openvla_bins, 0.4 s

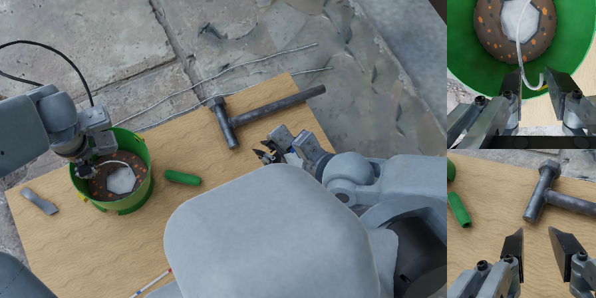R 83 -4 1284, -50 -20 84, 70 -67 26, 26. L -285 50 1215, 4 37 93, 37 86 -35, 22. Camera 1481, 0 -37 -93

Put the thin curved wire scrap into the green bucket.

128 128 128 128 128 128 63 125 145 193 129 128 128 0
